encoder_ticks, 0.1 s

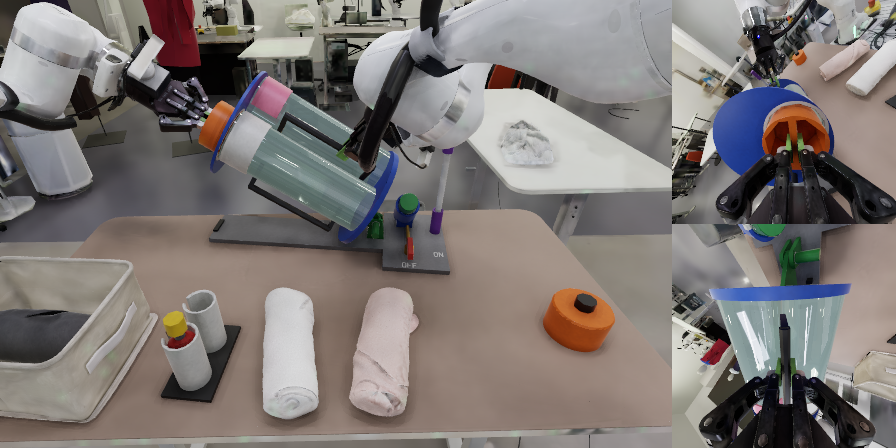R joints 38 3 -9 -116 37 159 103, 620 -55 257, 48 52 -71, -88 33 -35, 15. L joints -3 21 8 -83 -61 89 143, 644 209 310, -10 -85 -51, -78 39 -49, 11. Camera -94 -39 568, 82 1 -57, 0 -100 -2
2486,2084,1943,726,2470,3858,3218,15,2010,2283,2143,1104,1358,3059,3678,11

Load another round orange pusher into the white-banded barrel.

2486,2084,1943,726,2470,3858,3218,0,2002,2277,2140,1087,1359,3077,3683,0
